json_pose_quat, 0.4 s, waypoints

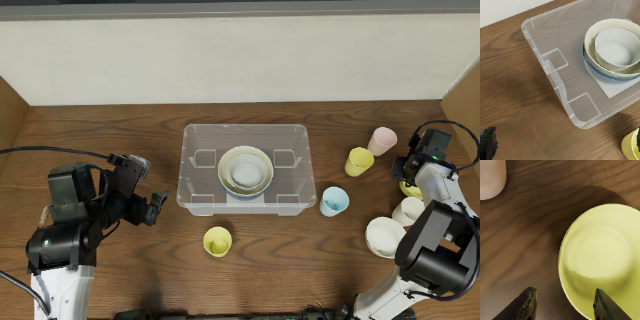R 404 -508 102, 38 -37 -85, -40 -89 21, 35. L 289 214 287, 67 -37 -64, -48 -88 0, 92. Camera 21 20 883, 49 -2 -87, -3 -100 1
{"right": {"position": [0.404, -0.508, 0.102], "rotation": [0.152, 0.945, -0.176, 0.227], "gripper": 0.035}, "left": {"position": [0.289, 0.214, 0.287], "rotation": [0.108, 0.877, -0.225, 0.410], "gripper": 0.092}}

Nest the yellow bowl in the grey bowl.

{"right": {"position": [0.419, -0.523, 0.050], "rotation": [0.157, 0.943, -0.180, 0.232], "gripper": 0.036}, "left": {"position": [0.289, 0.213, 0.288], "rotation": [0.108, 0.877, -0.226, 0.411], "gripper": 0.093}}
